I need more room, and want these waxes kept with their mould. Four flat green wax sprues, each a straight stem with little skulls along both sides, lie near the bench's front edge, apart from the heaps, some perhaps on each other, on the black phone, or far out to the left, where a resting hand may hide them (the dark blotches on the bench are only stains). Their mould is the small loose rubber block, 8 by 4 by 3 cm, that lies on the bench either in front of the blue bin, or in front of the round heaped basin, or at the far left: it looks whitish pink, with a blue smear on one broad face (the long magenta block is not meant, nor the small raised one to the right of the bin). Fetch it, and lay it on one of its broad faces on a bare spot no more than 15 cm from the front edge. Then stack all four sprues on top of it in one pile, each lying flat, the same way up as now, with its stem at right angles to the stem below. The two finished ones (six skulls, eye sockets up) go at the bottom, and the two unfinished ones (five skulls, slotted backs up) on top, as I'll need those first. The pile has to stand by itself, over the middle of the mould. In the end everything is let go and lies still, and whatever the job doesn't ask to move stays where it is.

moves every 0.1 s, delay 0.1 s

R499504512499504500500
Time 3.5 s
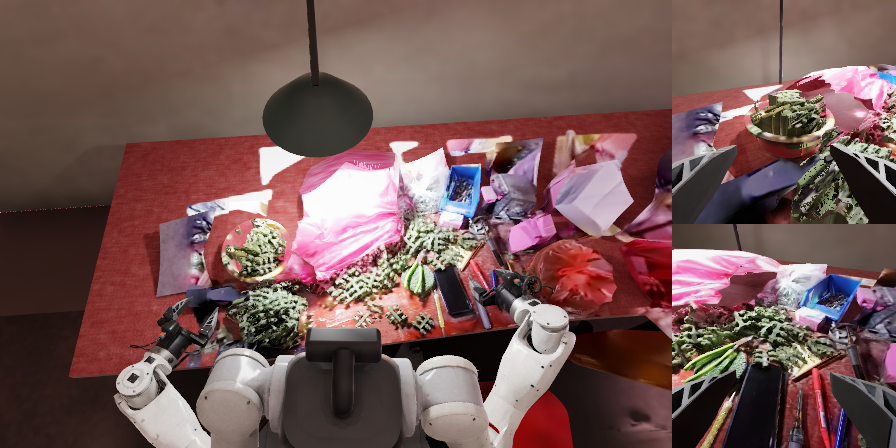C561 R603773358471557577594500535080e577761250 L401772338540527588591500459080e437754231

R498508523498508499500
R494512541496513499500
R492515554495517499500
R490515562496517499500
R490515564496518500500
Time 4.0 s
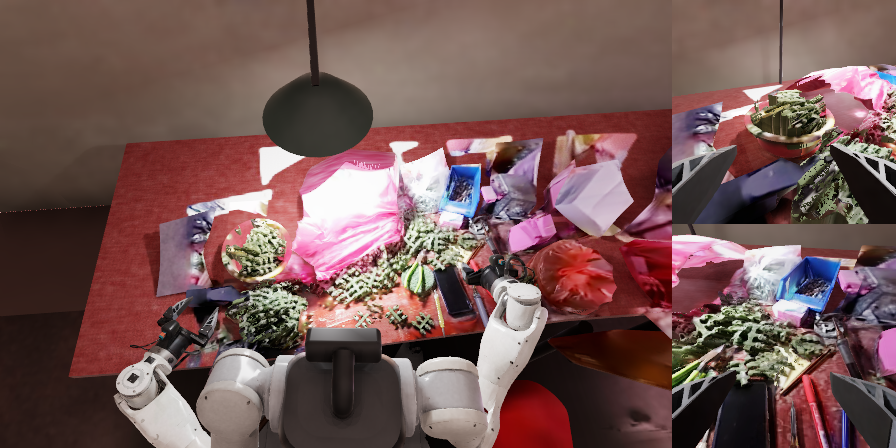C561 R602781375490565576599499514080e573764262 L401772338540527588591500459080e437754231

R490516565496519501500
R487517565497518502500
R486520565496518503500
R482521565496517504500
R480518563497516505500
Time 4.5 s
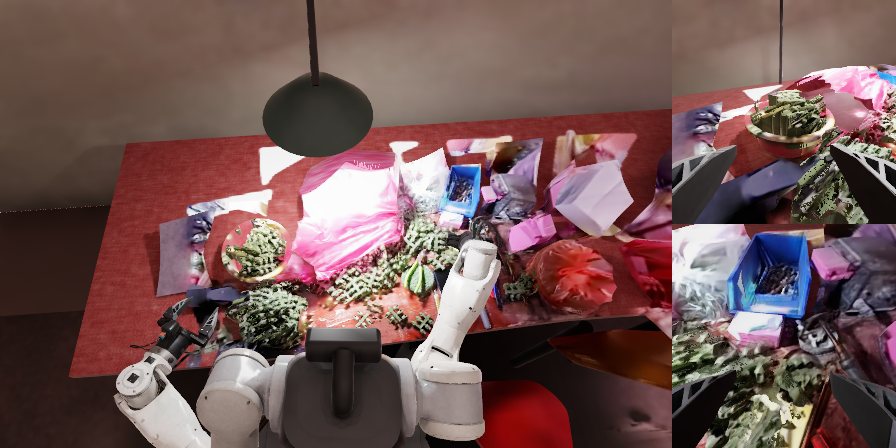C561 R602794404517573566597497478080e556764293 L401772338540527588591500459080e437754231

R481517558498514504500
R484510546499510504500
R485505535499507504500
R494499519500504502500e495480521
R495497509
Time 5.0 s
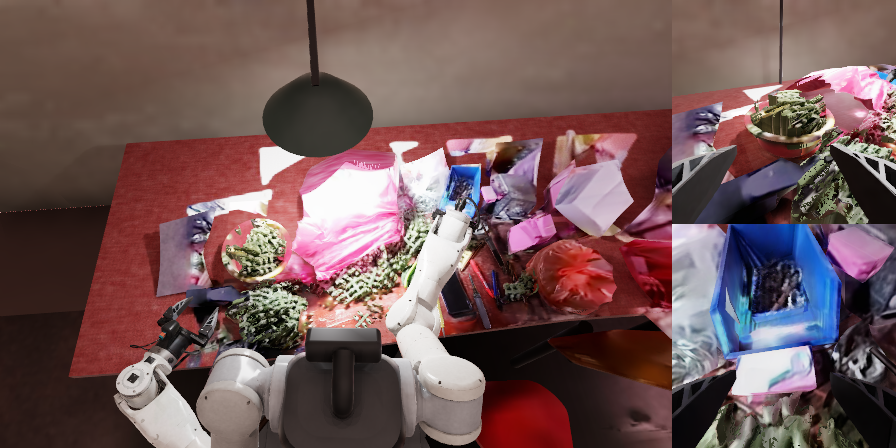C561 R598803424528577558591499458080e544749317 L401772338540527588591500459080e437754231

R498497504
hold
hold
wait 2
R500502500
R500504501
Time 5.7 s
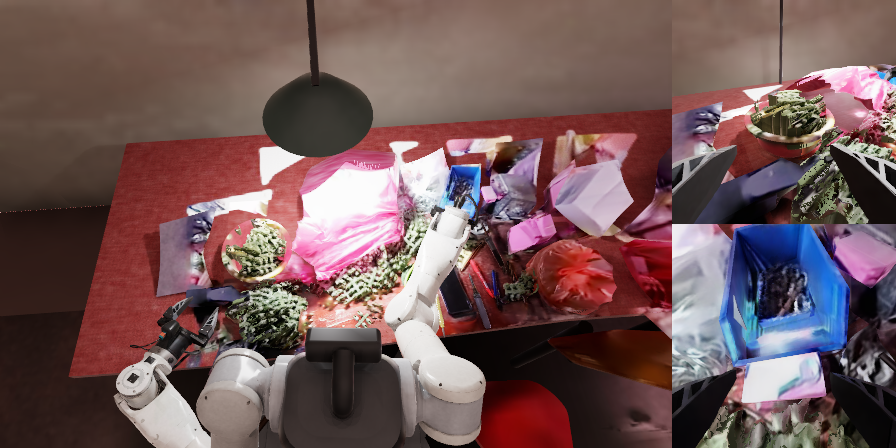C561 R597802426527577558591500458080e544747320 L401772338540527588591500459080e437754231

R501505501
R501504501
R502503501
R501504501
R502504501
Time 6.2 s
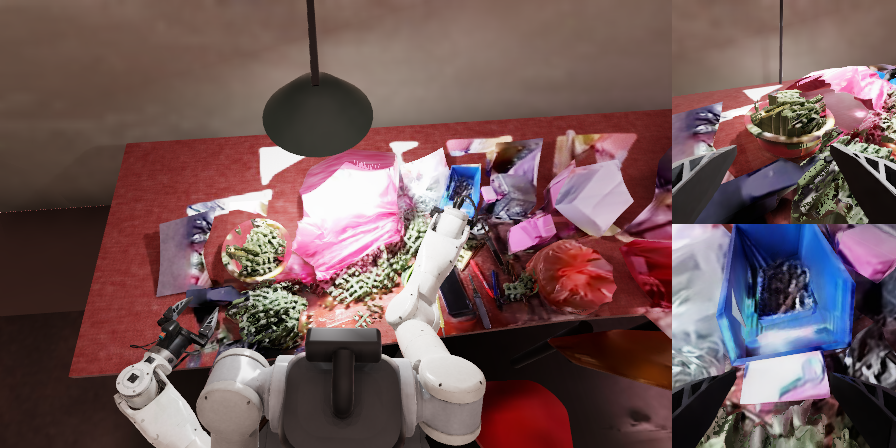C561 R597804426527577558591500458080e544747320 L401772338540527588591500459080e437754231

R501504501
R502504501e498496504
R501504501e497496504
R498503502
R499504502
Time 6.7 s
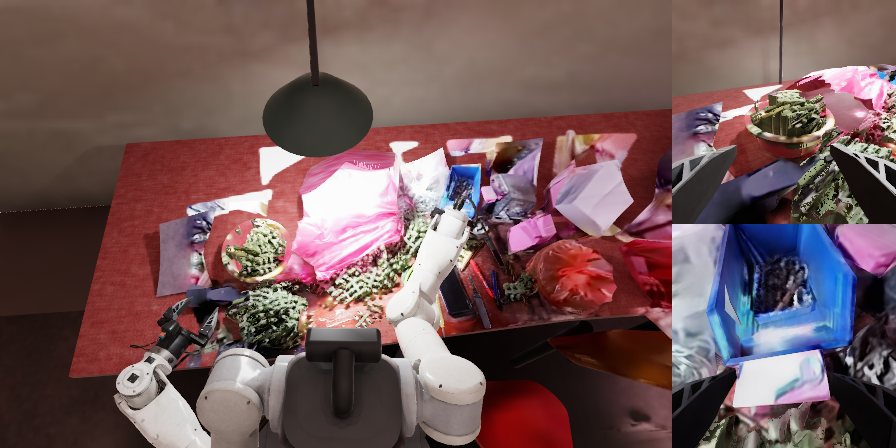C561 R598806427527577558591500458080e544746321 L401772338540527588591500459080e437754231

R500504501
R500504501
R500504501
R500503501
hold
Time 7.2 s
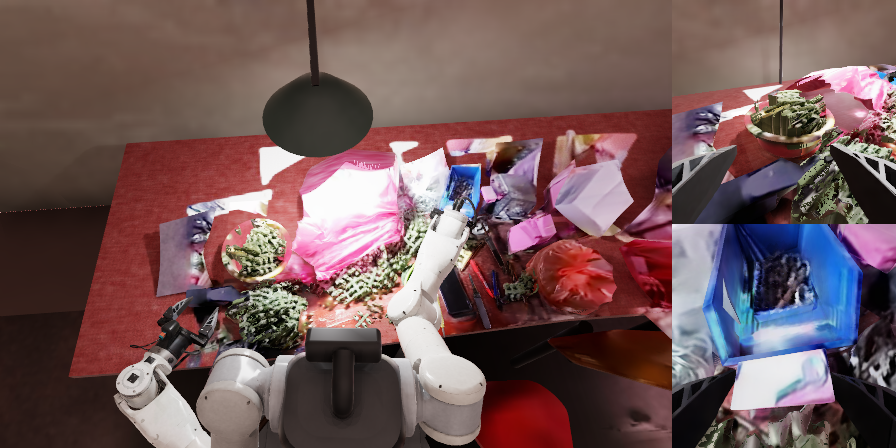C561 R598808427527577558591500458080e545745322 L401772338540527588591500459080e437754231

hold
hold
hold
R500501500500501500485
R500500500500500500485
R499500500500500500488
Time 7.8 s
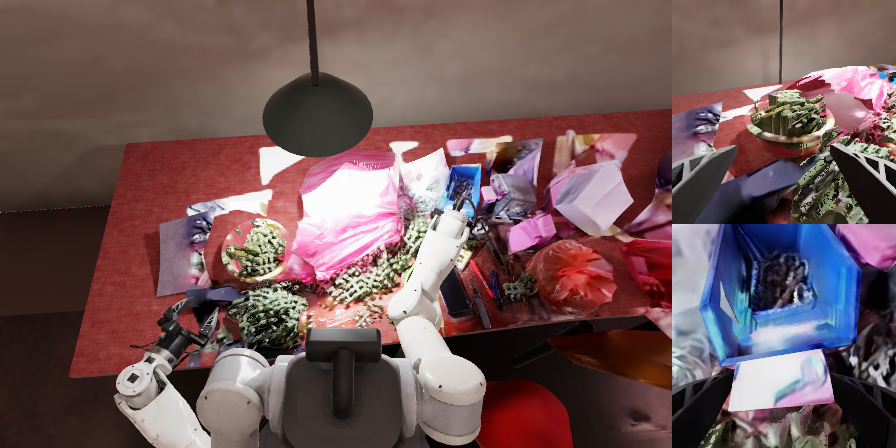C561 R598808427527577558590500457078e545745322 L401772338540527588591500459080e437754231

R499500500500500500488
R500500499500500500488
hold
hold
hold
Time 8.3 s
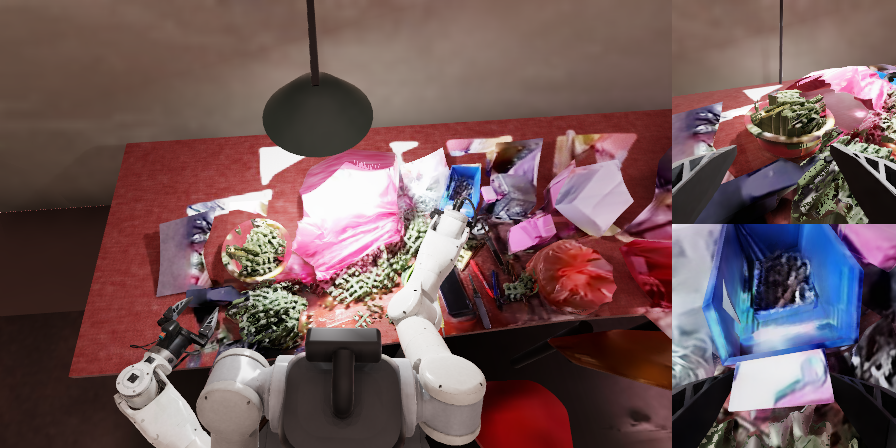C561 R598808427527577558591501458078e545745322 L401772338540527588591500459080e437754231

hold
R500493500
R500486500
R499469499
R498456497501498499490
R484462480503488498490
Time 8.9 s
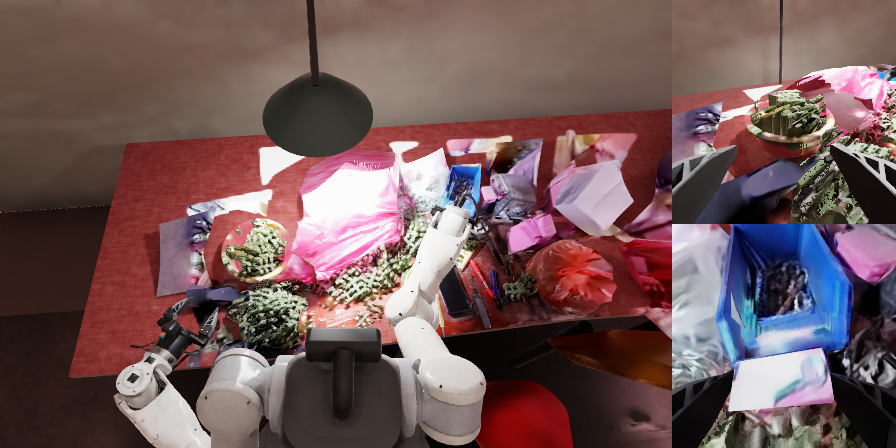C561 R597800426526577558591501458078e543747319 L401772338540527588591500459080e437754231

R471476461504479498490
R464495443504475497490e500547435
R466501437504474497490e505540432
R463502437503473498490
R462500439502473498490
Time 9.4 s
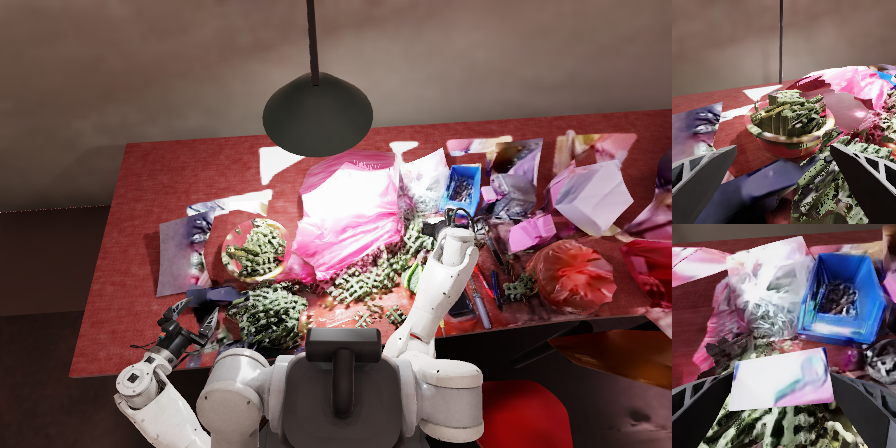C561 R578788407499570571600502499078e542763296 L401772338540527588591500459080e437754231

R462502440501473498490
R460502443501473498490e507509451
R457505445500474498490e506505457
R453505448499475499490
R450507449498474498490
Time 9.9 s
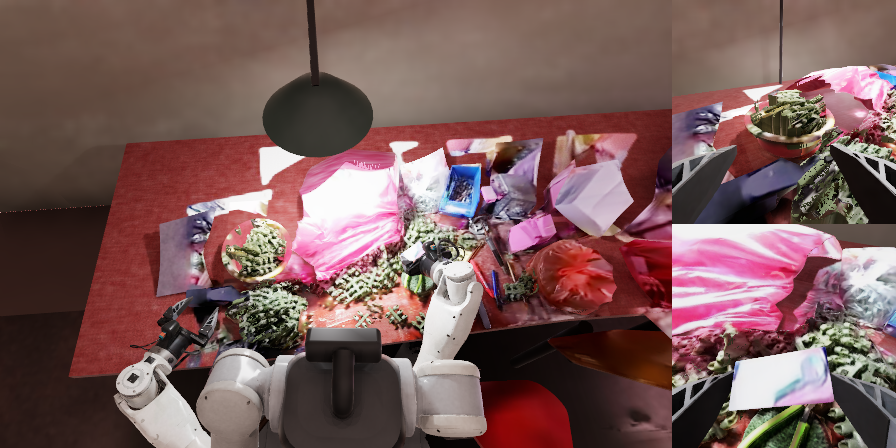C561 R554787380465568565588500547078e549769271 L401772338540527588591500459080e437754231

R451508450497475498490
R450509452497475498490e531495469
R449509453498475497490e537493474
R451514454497475495490
R448514457498476496490
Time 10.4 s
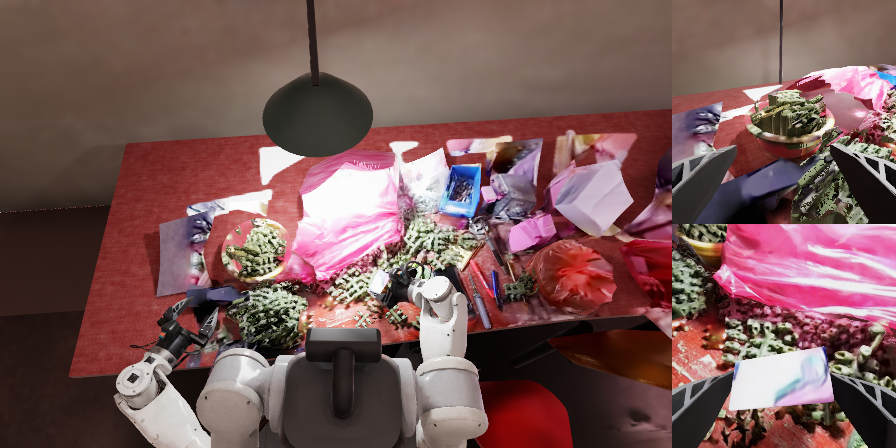C561 R526790357442571541558500581078e559768257 L401772338540527588591500459080e437754231

R446514461498477497490e523495499
R444515462498477497490e526496508
R449518465499477495490
R448516468500478496490
R462521480500485498490e507500518
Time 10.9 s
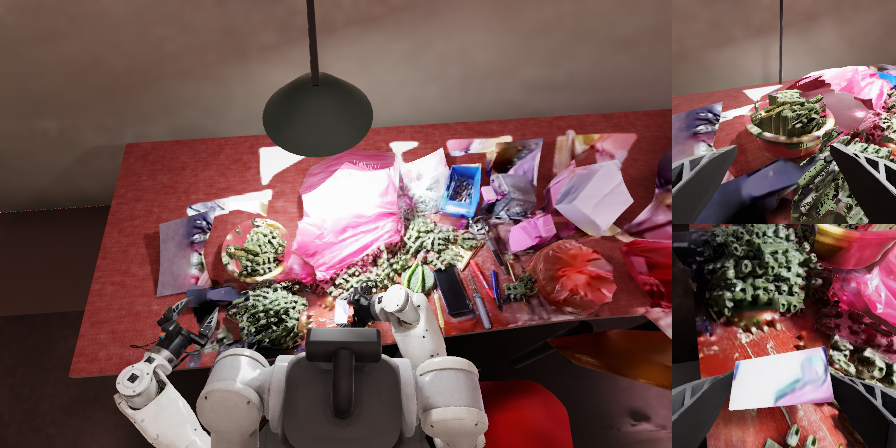C561 R497798337435575512520501598078e567766258 L401772338540527588591500459080e437754231

R478526491501492499490e509499512
R497525498501497497490
R500516498
R501507501
R500503499
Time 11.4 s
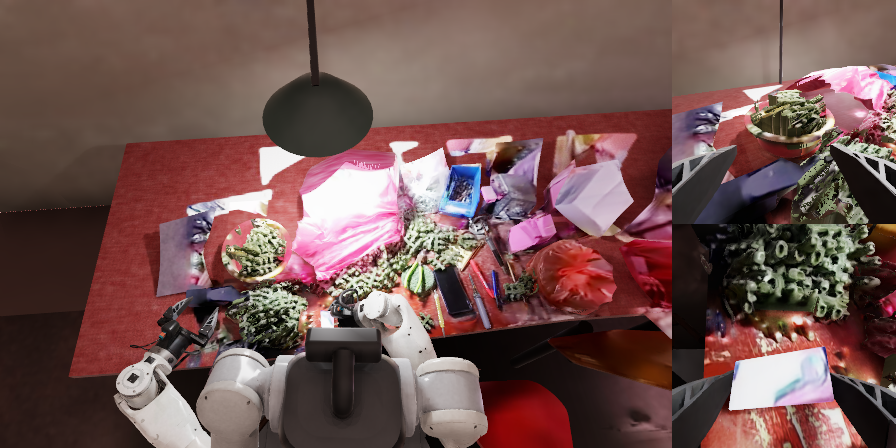C561 R489808333436577506509500600078e568766262 L401772338540527588591500459080e437754231

hold
Re504499502
R499502500
R501505500
R501504500500500500514
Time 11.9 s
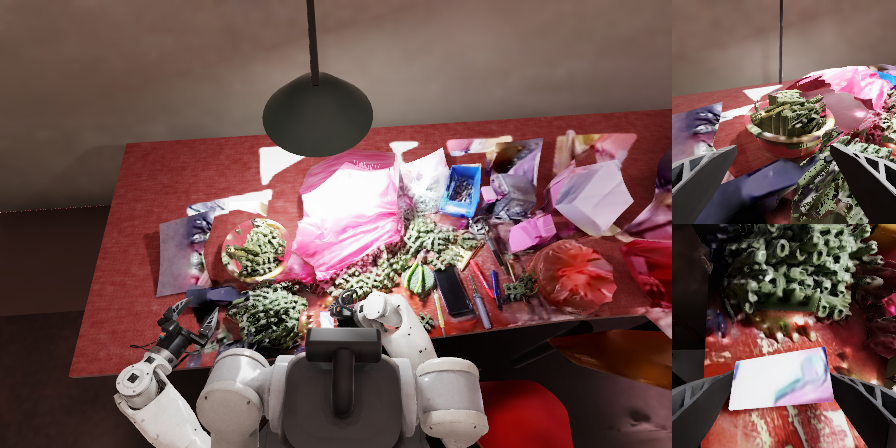C561 R488808333436576505509500600078e569766262 L401772338540527588591500459080e437754231

R502504501
R502504500
hold
hold
hold
hold
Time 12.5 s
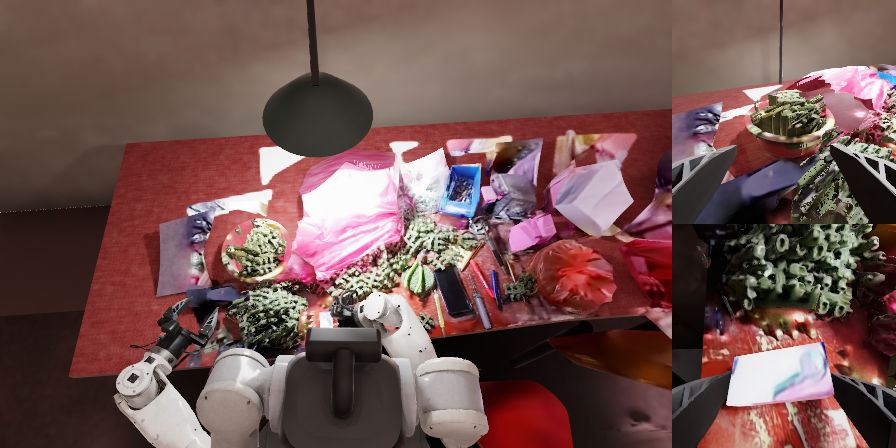C561 R489809333436577505509500600079e569766262 L401772338540527588591500459080e435753231

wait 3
R503490500 L496504498497506502500
R507481500 L492508495493512503500
R513473501500497499500 L485513492489521507500e432472502
R518470502501494498500e529490523 L481518490486527510500e419461509
R526481505502483495500e538484542 L478522487484530513500
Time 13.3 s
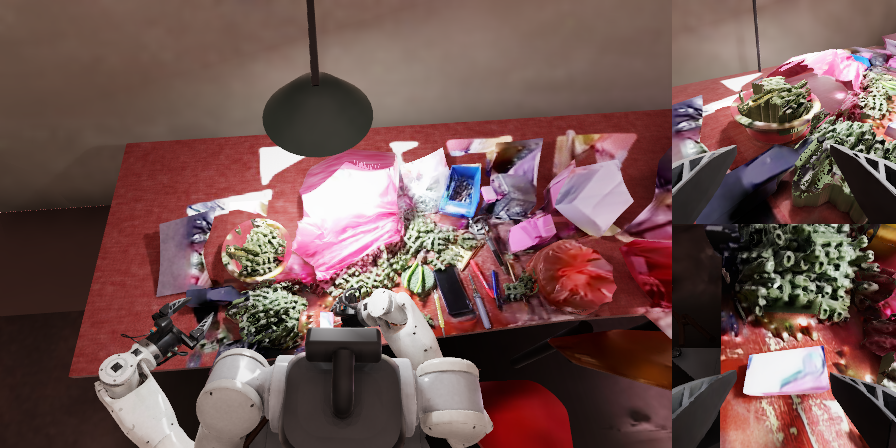C561 R491801331436577502506502600079e573764265 L398775336556539573579502439080e419747233

R535496506503472491500 L477521487486530513500
R540501511505469489500 L476521488488529515500e439446533
R539500512505468490500 L477523487489529516500
R538499511506468491500e534459555 L477526484490530517500
R543499515508469490500 L477524485492530517500e471457541
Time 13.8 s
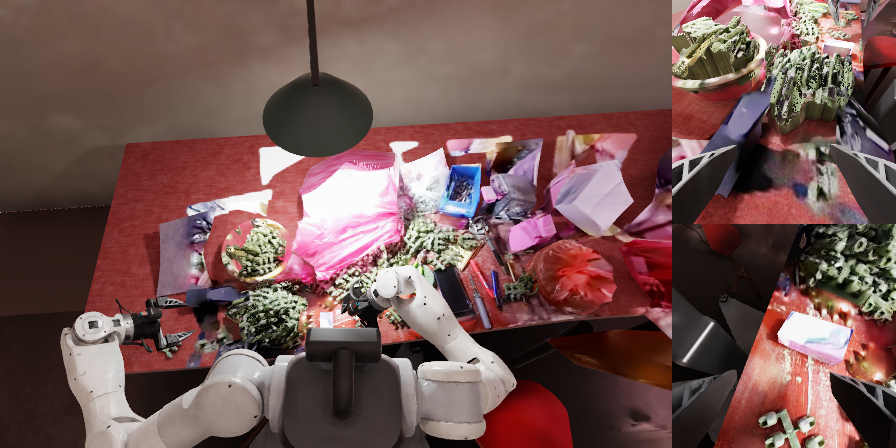C561 R506799329452584474455501589079e587754286 L387785330568567528535503407080e388724249

R544498516509469491500 L477524486494529518500
R541498514509469492500 L477525486496530519500
R540498514510469493500 L477524488499530519500
R539498514511468494500 L477523490502530518500e494480516
R538499512511468496500 L480521491504528516500e497486506
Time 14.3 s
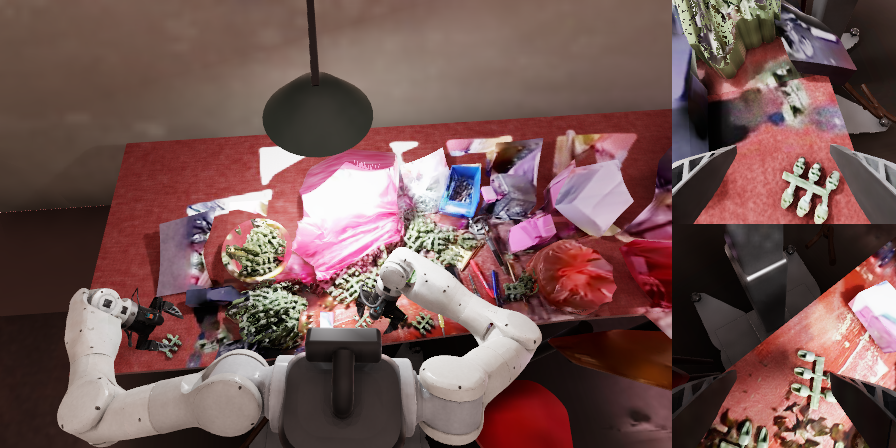C561 R525801331481592466412500548079e599735303 L374798324546589492481501402080e380711264

R537500511511468497500 L482521487503527515500
R537502508511469498500e515477498 L488516492504520510500
R536502507510469499500 L494511495504513506500
R537502507510468499500 L498505498503506503500
R536504505510468501500
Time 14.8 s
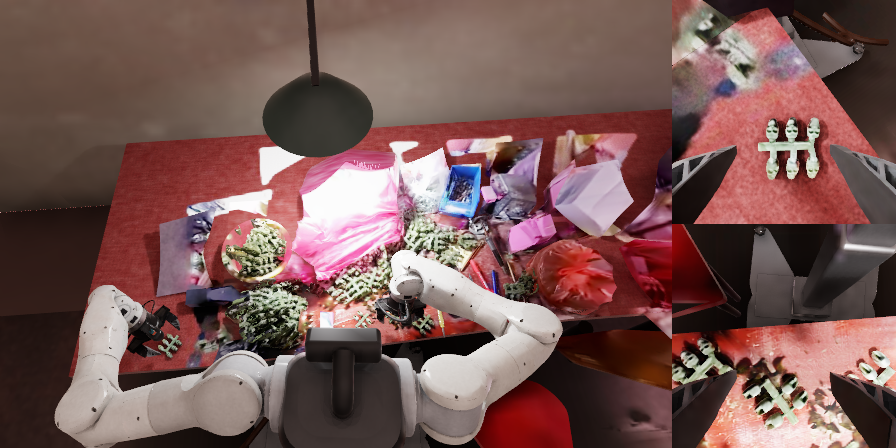C561 R543803334501598479401499490079e606723303 L366806320522597485447499415080e380709263

R536505502509469502500e522474477 L501499502e498494504
R538506500508469502500e520437495 Le498493505
R538501506508471503500
R540494517511468505500e512437492
R538492517510471504500e511454484
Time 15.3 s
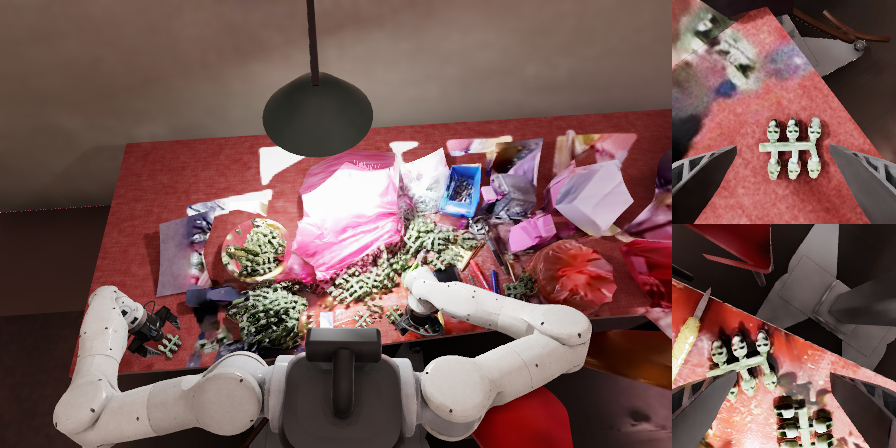C561 R556808333503600492417498444079e613708297 L366806320521597486446500416080e380708263

R534494510507474503500e510468481
R524494506504483502500e507481486
R513494506502493500500e503491492
R504495508
R501498504
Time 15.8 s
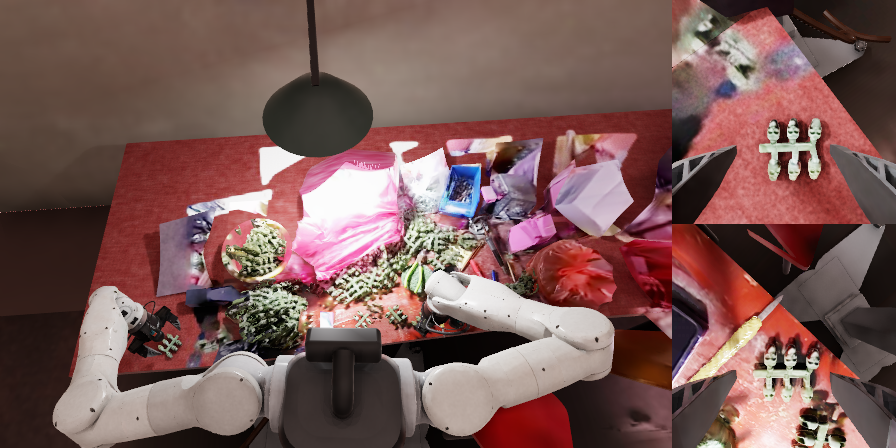C561 R566806336500600499435499424079e616698293 L366806320522597486446500416080e380708263

hold
hold
R500509501 L500509499500498500500
R499519501 L501519497500495500500
R499520498 L499519495499496500500
R499516497 L499514496
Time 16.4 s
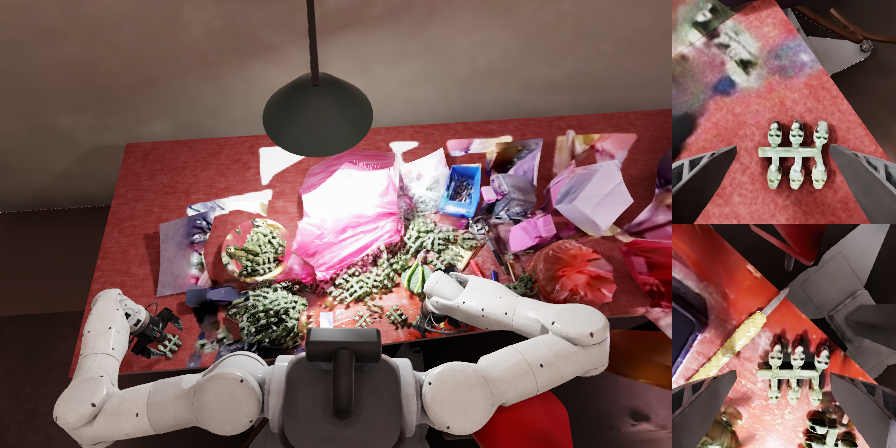C561 R565810337500600501435500424079e615698295 L367810320522597488450501414080e380708264

R499508498500501500466e496496510 L498506499499500500464
R500503498500501500466e497494507 L498502499499500500464
R500497504501499500479 L499500500500500500478
R498498503500499500490 L499500499500500500491
R499499501500500500490 L499500499500500500491
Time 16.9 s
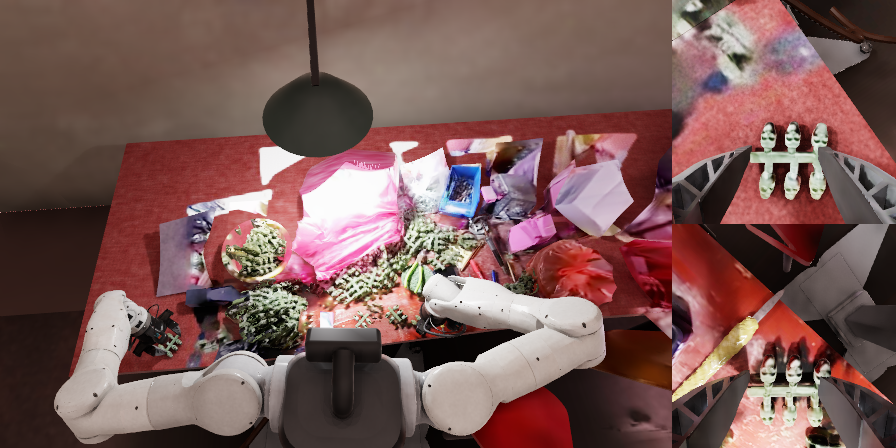C561 R565813336500600500434500425056e614698298 L366813320523597487450500414055e379707267

R500500501500500500490 L500500499500500500491
hold
hold
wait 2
R497487500 L504488500
R494474500500498500490 L507475501500502500490
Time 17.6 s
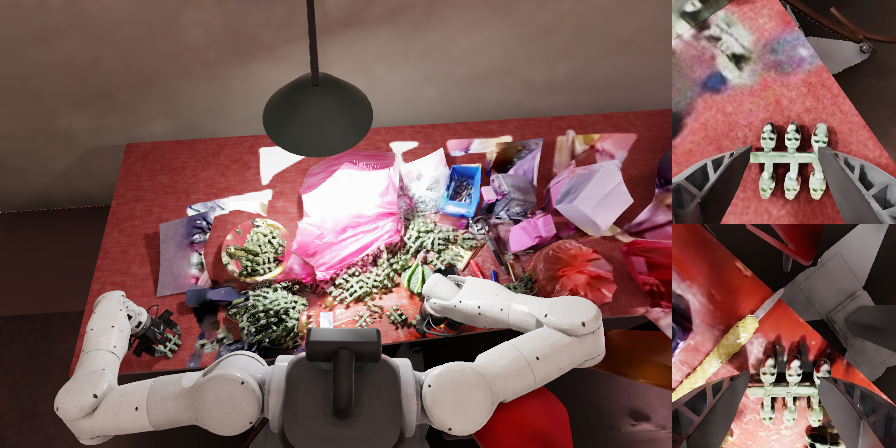C561 R565812336500600499434500425056e613697300 L366812319522597487450500414055e379707265

R468474501501491501490 L530470506501507500490
R445481501501485501490 L550470508501511500490
R431487497500480500490e463487557 L561469508501514499490
R429491494499479500490e452487561 L561469508501514499490
R429491497500478499490 L562470508501515499490e497487504
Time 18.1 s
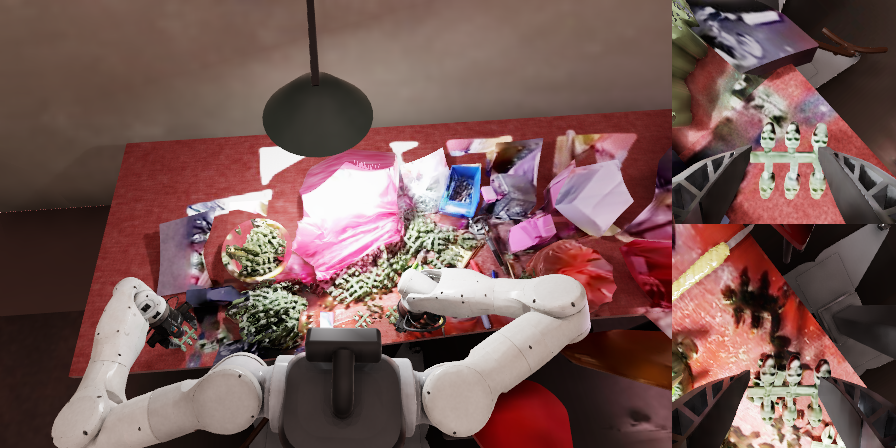C561 R544803336499600499450499413056e605694311 L386797321520597483437500423055e381709258

R428492497501478499490 L562471507500515500490e495485512
R429497493500478500490 L563479505499516500490
R428498493499478500490e428493538 L565485506500516500490
R429499493499479499490e423490531 L563493506500515500490
R429497497501479499490 L561497506500515499490
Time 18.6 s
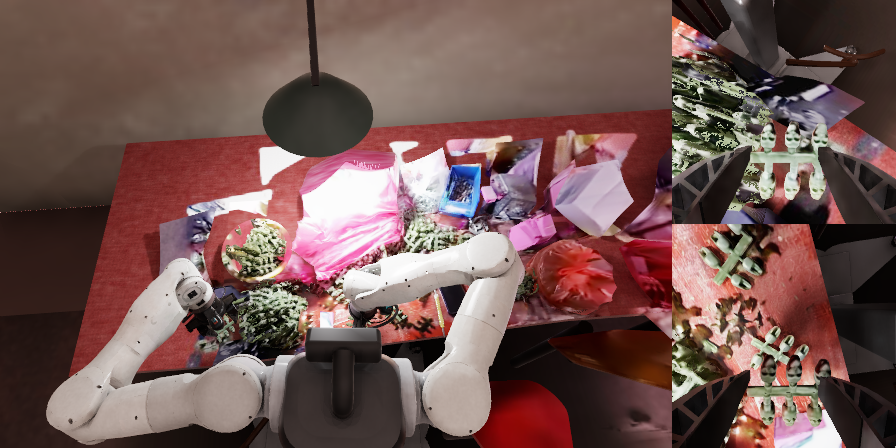C561 R509800335500600499483499401056e577691333 L418786325515597479419500441055e379703267

R445504496501484500490 L545499503499512500490
R462512495500489500490e451497506 L532500501499509500490
R482515495499494500490e464493502 L516501500500504500490
R494511500501497499490 L505501498
R500506501 L501501498
